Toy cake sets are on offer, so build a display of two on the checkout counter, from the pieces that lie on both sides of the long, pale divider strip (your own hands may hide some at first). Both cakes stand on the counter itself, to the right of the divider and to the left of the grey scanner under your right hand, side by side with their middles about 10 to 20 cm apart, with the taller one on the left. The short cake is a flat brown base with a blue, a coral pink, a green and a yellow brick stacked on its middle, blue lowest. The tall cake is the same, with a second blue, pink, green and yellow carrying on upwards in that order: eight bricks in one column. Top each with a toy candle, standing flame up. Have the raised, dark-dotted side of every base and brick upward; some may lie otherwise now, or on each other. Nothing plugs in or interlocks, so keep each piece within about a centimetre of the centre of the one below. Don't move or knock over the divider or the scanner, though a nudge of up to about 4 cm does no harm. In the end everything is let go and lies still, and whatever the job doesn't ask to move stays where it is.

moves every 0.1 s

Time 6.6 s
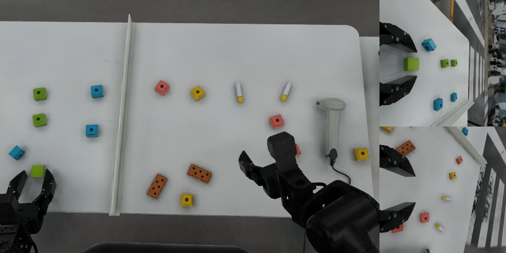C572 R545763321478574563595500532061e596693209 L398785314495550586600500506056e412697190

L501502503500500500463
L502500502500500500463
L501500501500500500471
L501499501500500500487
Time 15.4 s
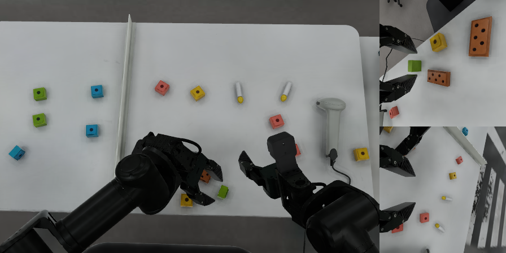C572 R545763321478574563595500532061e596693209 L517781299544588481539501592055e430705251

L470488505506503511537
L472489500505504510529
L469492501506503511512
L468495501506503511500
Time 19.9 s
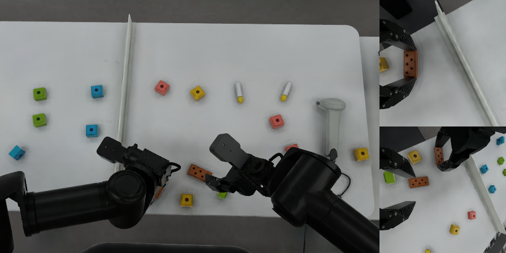C572 R518772312459586531558499581056e598690237 L480789303500600500547500588063e413692266

R493501500500495499500 L497482518500502500490
R494501499500495500500 L495483528501505500490
R494501500500495500500 L494486533501508500490
R495502499499496499500 L491491537500508501490
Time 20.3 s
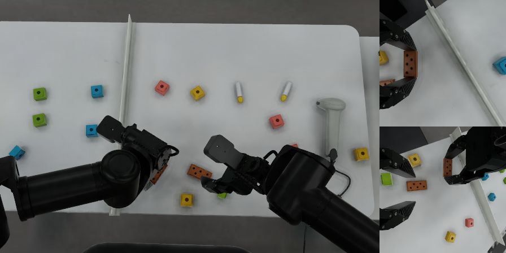C572 R515773311457586527552499585056e598689240 L479783313500600500556500583063e412687271

R495501500500496499500 L491494539500507500490
R495501500500496500500 L493497539501507500490
R496501499500496500500 L494498536501507500490
R498500501 L496498523500504500490
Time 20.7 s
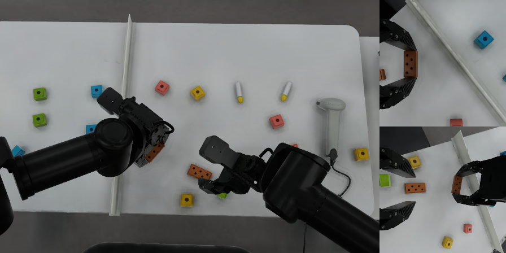C572 R513773310456586524548499588056e597689242 L476782327500600500564500576063e415683277

R498500501500498500500 L496499520500503500490
R499500501 L498501519500504500490
R499500501500499500500 L497500519501503500490
R499500501 L498500514500503500490
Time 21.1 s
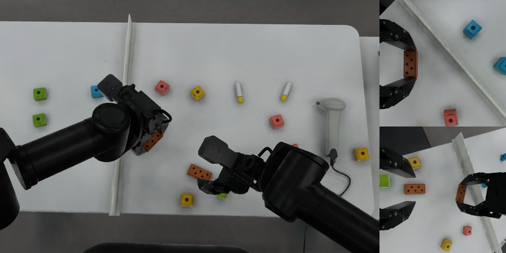C572 R512774310456587523546500589056e597689243 L475782333500600500569500573063e417681280

R499500501500499500500 L499500510
R498499501 L500500509500501500490
R498499502500498500500 L500500508500501500490
R498500501 L500500508500502500490
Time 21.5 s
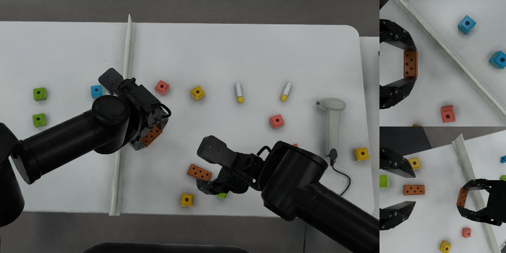C572 R512774310455587522544501590056e597689244 L475783337499600500571501571063e420680282

L500500508
L500500508501501499490
R499499502 L500500506
R499499502 L500500503
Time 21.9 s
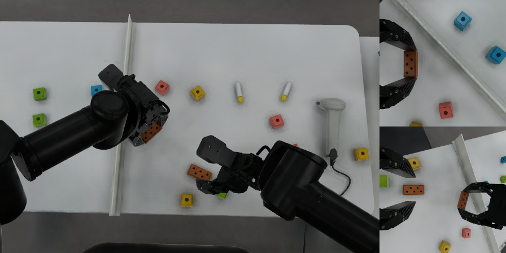C572 R511774310455587522544500590056e597689244 L475783339500600500572500570063e421679282

hold
L502499501
L502499501
L502500501
hold
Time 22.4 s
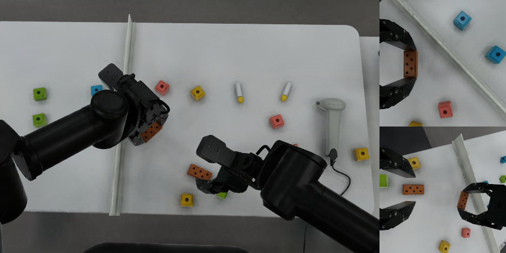C572 R511774310455587522544500590056e597689244 L475783339500600500572500570063e421679283

hold
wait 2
R499505500500499500500 L500504500
R498509501 L499509500
R495515500 L499513500
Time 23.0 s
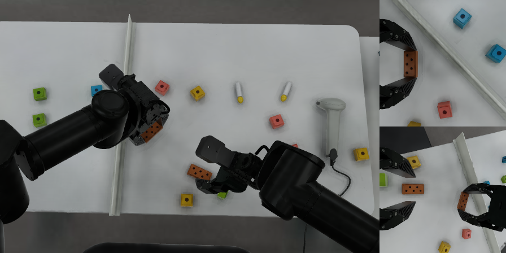C572 R511776311455587522543500590056e596689245 L475785340500600501572499570063e422679283

R493520501 L498515499
R493521500 L499513499
R495519501 L498511499
R495514501 L499508499
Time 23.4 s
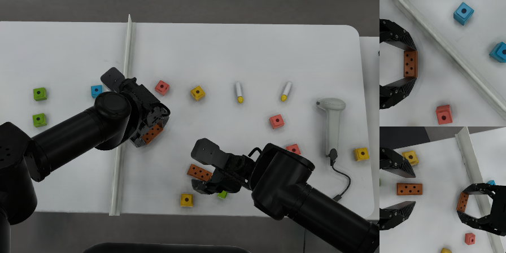C572 R508784311455587522543500590056e592692246 L475789340500600500572499570063e425681283

R496512501 L498507499
R497508501 L499504499
R498506500 L499502499
R498503500500500500463 L500501499499501501521
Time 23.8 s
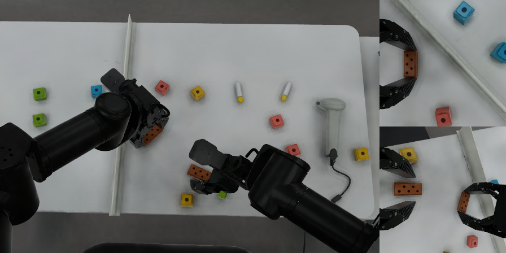C572 R508787312455587522543500590052e590693246 L475790340500600500572500570064e426681282

R499501499500500500463 L500501499499501501521
R500500500500500500472 L499500500500500500518
R500500500500500500488 L498500500500500500508
R500500500500500500489
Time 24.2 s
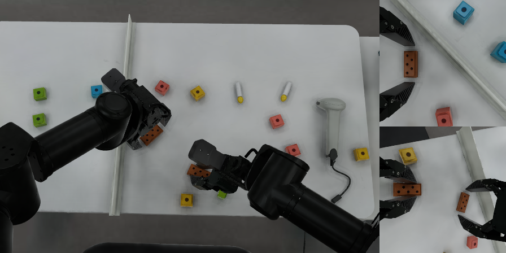C572 R507787312455587522543500590031e590693246 L475791340500600500572500569083e426681283

R500500500500500500489
R500500500500500500489
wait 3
R501496500 L500495500
R501492500 L500490500
R502486506 L499481502502501500500
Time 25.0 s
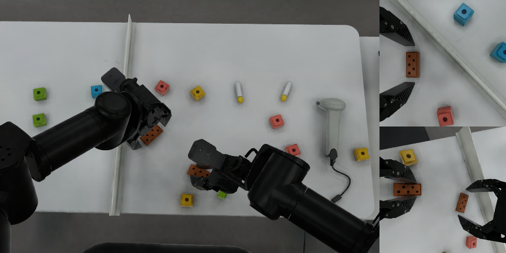C572 R507785312455587521543500590031e590693246 L475788339500600500572500569083e424680283

R502481511 L498474503503502500500
R502482521501506500490 L496469505505506501500
R501485528500510500490 L493467507508510502500
R498489531500512500490 L485475512509511502468
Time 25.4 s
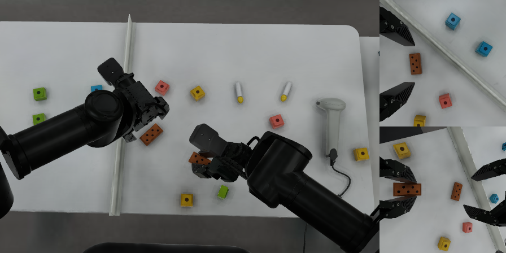C572 R509779320458587526552500586031e588693249 L472776342499600509579496561081e415676282

R499493533500512500490 L477483515509511502468e477492494
R498497528500510500490 L472491518509511503474e481494494
R500499526500509500490 L473496518508510503488
R499499519500507501490 L471499518508510504500
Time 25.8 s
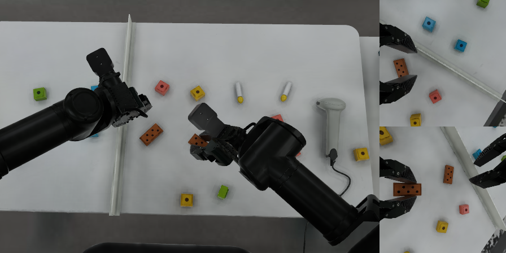C572 R508778331462587531563499578031e581695252 L462773350498597522588492546053e407673281

R500499515500505501490 L469499519508510505500
R499500511500504500490 L468500519508510505500
R499500511500504500490 L469500520508510505500
R499500509500504501490 L467500518508510506500
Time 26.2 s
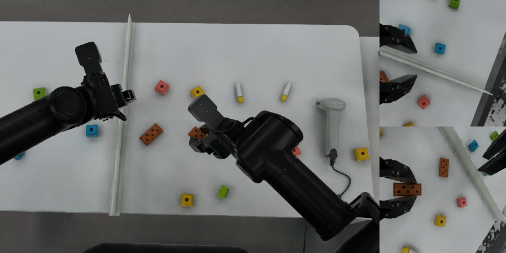C572 R508778336464587534567499574031e578696254 L451772359496594535595493531052e403670280

R501501509500504500490 L470500517507509506500
R500501505 L480501510504505504500
R499500503 L484501509504504503500e496501496
R500500504500501500490 L484501509504505503500
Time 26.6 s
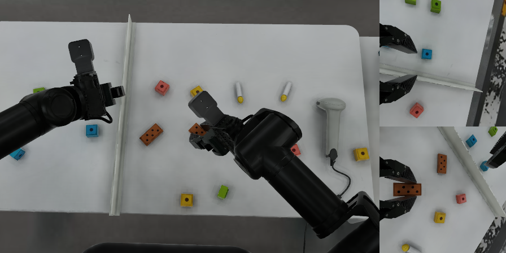C572 R509779338465587535569499572031e577696254 L444772364495590543598496521052e401668280

R500500504500502501490 L483502507503504503500
R500500504 L487501506503503503500
R500500502 L490500504502502502500
R499500501 L491501504501502501500
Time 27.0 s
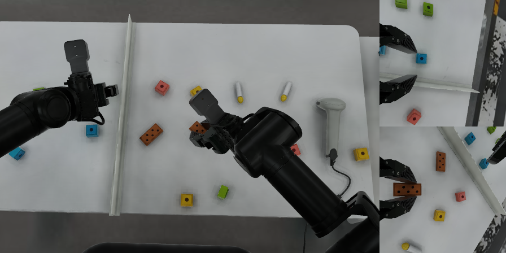C572 R509779339465587535570500571031e576696255 L440773367494588546599498516052e400668279

R498500502 L491501505502502501500
R498500502500501500490 L491501504502501502500
R498499502 L491501503502501502500
R500500502 L492501504502502502500
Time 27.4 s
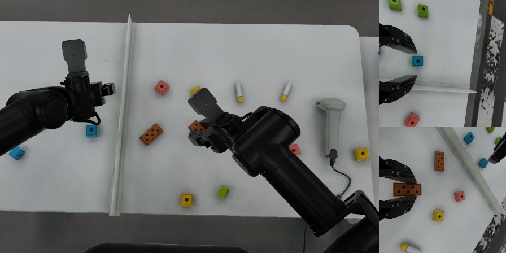C572 R508779340465587536571499570031e575696255 L437773369494587549599500514052e399668279

L493501502
L496500501
L497500500
L497500500
L498500500
L498500500
hold
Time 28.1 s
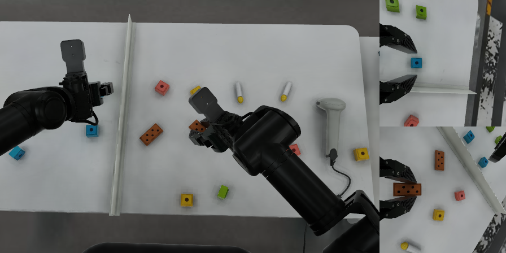C572 R509779340465587536571499570031e575696255 L436773369493587550599500513052e399668279

hold
hold
hold
R500504500500501500490 L499505501
R500509500 L499509503
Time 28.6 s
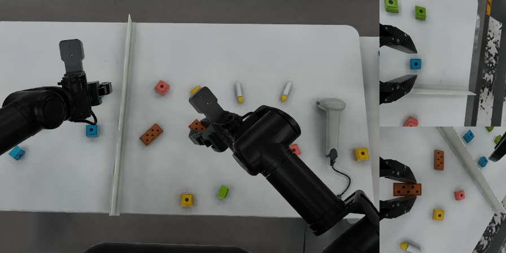C572 R509780341465587536572500570031e575696255 L435774370493586550599500513052e400668279

R500514499 L499517504
R501516497 L500522505500499500500
R500514496 L498522504
R500512496 L499520504
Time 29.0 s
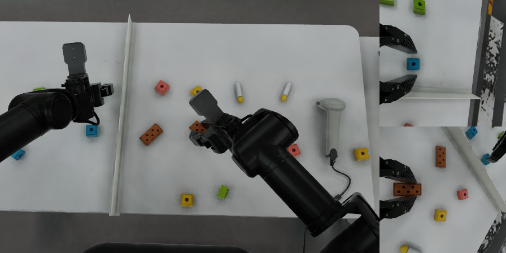C572 R509784341466587537572499569031e574697255 L435782372493586550599500514052e405672280

R499510497 L499516504
R499508497 L500513502
R499505497 L500509502
R500502497 L501507501
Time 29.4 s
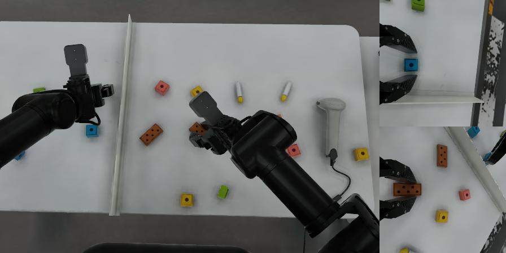C572 R509786341466587536572499569031e573697255 L434786374493586550599500514052e409674281

R500502497500500500522 L501504500500500500467
R500502498500500500522 L502503499499500500467
R500502498500500500518 L502501500500500500474
R500501499500500500508 L503501500500500499488
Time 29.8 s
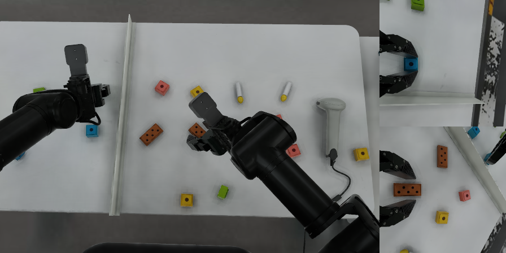C572 R508787341465587536572500570050e573697255 L434787374493586550599500514031e410674282

L503501499500500499488
L502501499500500500488
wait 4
R503495499 L501495498
R506491498 L501490498
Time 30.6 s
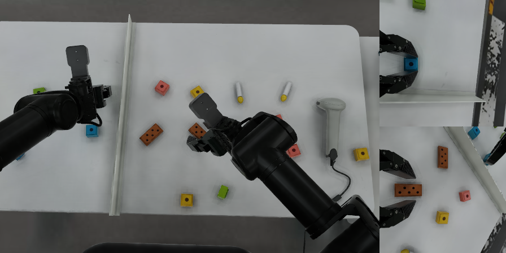C572 R509786340465587536572499570052e574697254 L435786373493587549599501514031e409674281

R515487496499498499500 L501479498499501500490
R522485494499495498500 L502470499500503500490
R529485495500490496500 L509467499500508499490
R531487495500486495500 L514468495499511500490
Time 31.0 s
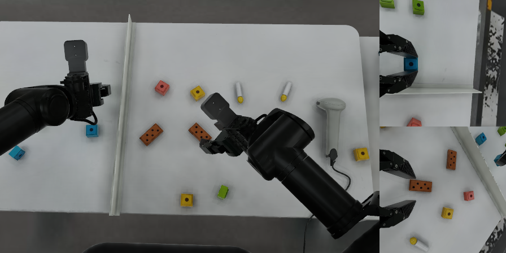C572 R518781337465588531564498577052e584692254 L437776370496588548600501506031e402669281

R535489497500484494500 L522476492499512500490e489492497
R535490497499484495500 L528486489499512500490e495498497
R536491498499484495500 L532494486499511499490
R536492498500484495500 L531496487499511500490
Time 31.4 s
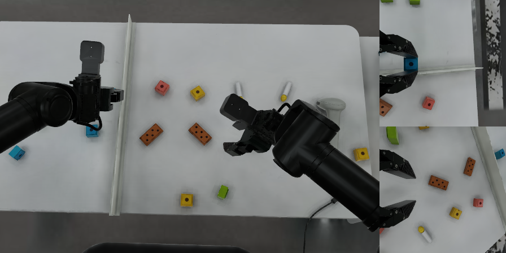C572 R532777334465591521544496590052e595683257 L449772364504589546599501489031e400667280

R536493497500484496500 L531497486499511500490
R537495496499484496500 L533497486500512499490
R538496497499484496500 L533498486500513499490
R538496497499484497500 L532499486500512500490
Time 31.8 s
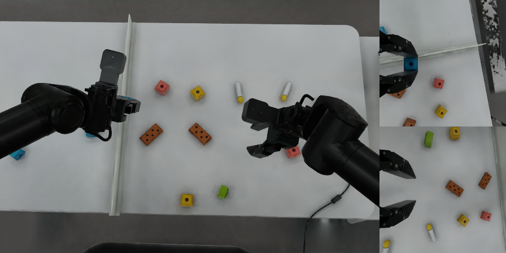C572 R546775331465593511520496598052e603674257 L461771358512589544596500472031e401666281

R539496497499484497500 L533498486500512500490
R539496498499485497500 L533499485500512499490
R538496498499485498500 L532498486501512499490
R538497498499484498500 L532499485501512500490
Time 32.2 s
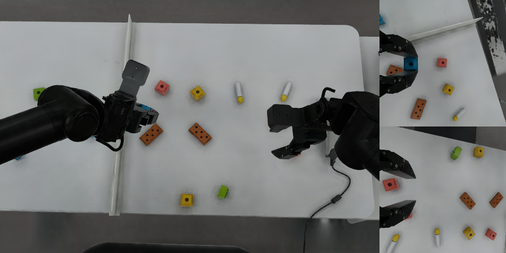C572 R560774328466594501495497600052e607669257 L474771351520589541590500457031e404667282

R534498499499487499500 L533499485501512500490e508506502
R527498500499491499500 L533499485501512499490e508507501
R522498500499493499500 L533501485500512498490
R516498500499494500500 L531502487501511499490
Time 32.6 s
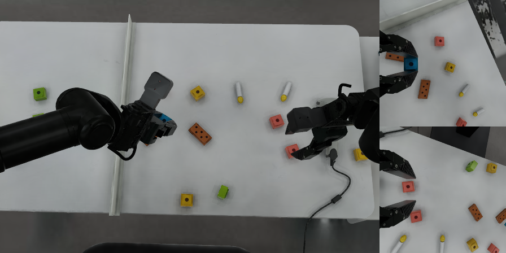C572 R571774327466594494481499598052e608668258 L487772344528588538581500442031e407669283

R510499501500496500500 L518502492501507500490
R506499501500497500500 L515504493501506499490
R505499500499497500500 L514506494501506499490
R506499501 L515506492500506500490
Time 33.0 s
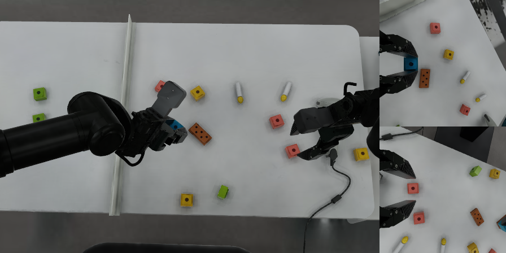C572 R574774327467594492477500597052e607668259 L494774340532587536575499434031e410670284

R504499501500498500500 L510505495501504500490
R503498501 L506503498
R502498501 L505503498500502500490
R502499501500498500500 L506503499500503500490
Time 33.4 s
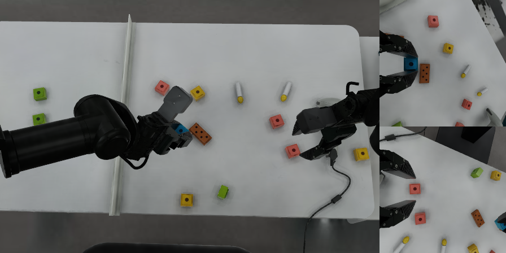C572 R575773326467594492474500597052e607668259 L498775338534587535573499431031e412671285

R503499501 L505504499501503500490
R503499501 L504504499501503500490
R502499501500499500500 L505504498
R502499500 L504503500501502500490
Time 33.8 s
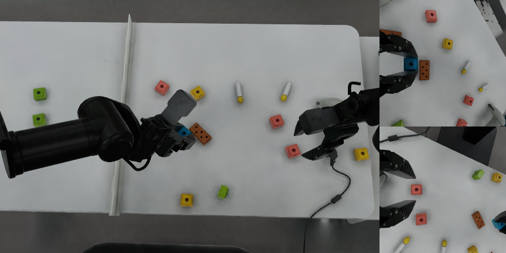C572 R576773326467594491473499596052e606668259 L500777337536587535570500428031e413671285

L501502501
hold
hold
L499500502
L499500502
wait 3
R499504500500499500500 L505501503
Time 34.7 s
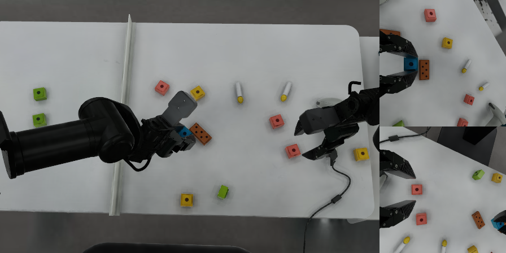C572 R576773326467594491472500596052e606668260 L500777338536587535569500428031e414672285

R498509500 L511503505
R496516499 L517505506
R495522498500499500500 L518507506
R495523496 L516507506
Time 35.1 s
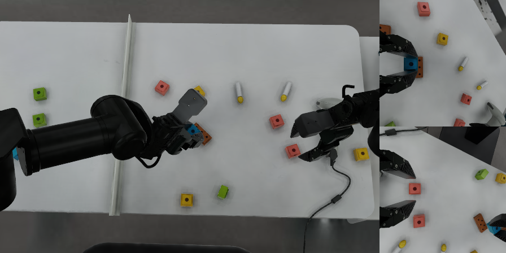C572 R575780326467594491471499596052e602671262 L506780340536587535569500428031e421673286

R495521497 L514508506
R497517498 L510508504
R497514497 L507509502
R499511498 L503508501
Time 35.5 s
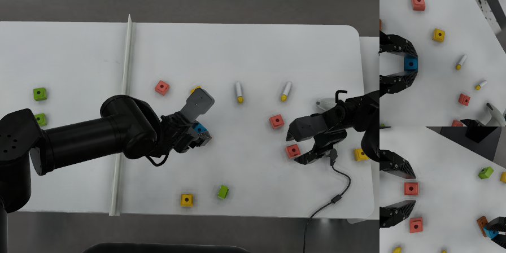C572 R573785326467594490471499596052e598674264 L510783341536587535569500428031e426675287

R499509498 L502507499
R499505498500500500467 L501504499
R499502498500500500467 L501502499
R500502499500500500475
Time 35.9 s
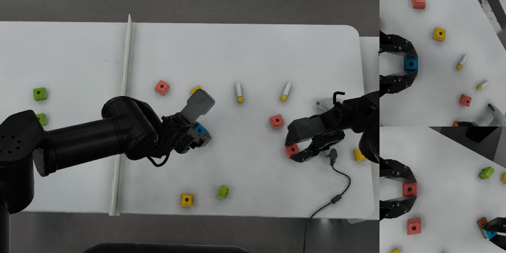C572 R573787326467594490470499595031e597675264 L510784341536587535569500428031e427676286

R502502499500500500489
R501502499500500500489
R501502499499500499489
R501502499 L501500499500500500521
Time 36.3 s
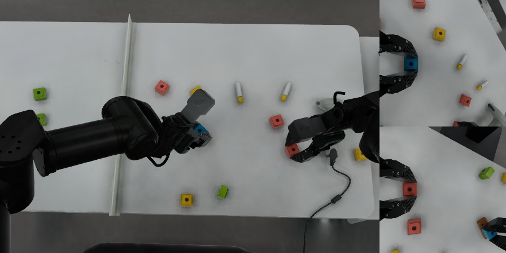C572 R573787326467594490470500595031e597675265 L510784341536587535569500428032e427676286

L500500499500500500521
L500500500500500500518
L500500500500500500508
hold
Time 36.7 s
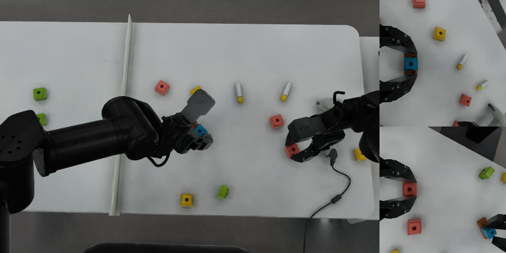C572 R573787326467594490470500595031e597675265 L510784341536587535569500428051e427676286

hold
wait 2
R500497500
R500493500
R493486501500502500490 L497495499
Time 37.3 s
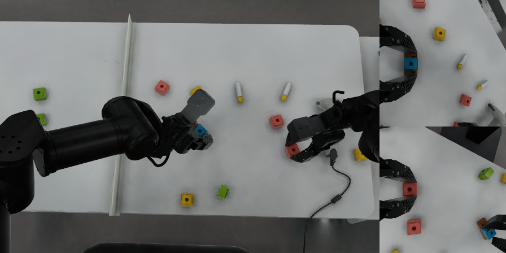C572 R573785326468594490471501596031e598674264 L510784341536587535569500428051e426676286

R486482503501503500490 L495491498
R476483504501509500490 L486488499
R472486504500515499490 L479486499499501500500
R468488503500516499490 L471487500499505502505
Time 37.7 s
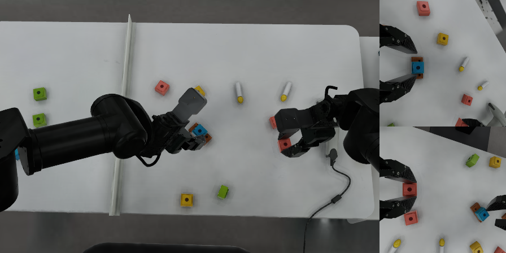C572 R565779328469595495488501599031e603672260 L504780340536587533568500426051e419673286

R467489503500516499490 L469488500499508503505e476488498
R467491503500516500490 L466491500499508504500e477488496
R467492504501516500490 L467491500499508502500
R465493504501516500490 L467492501500509502500
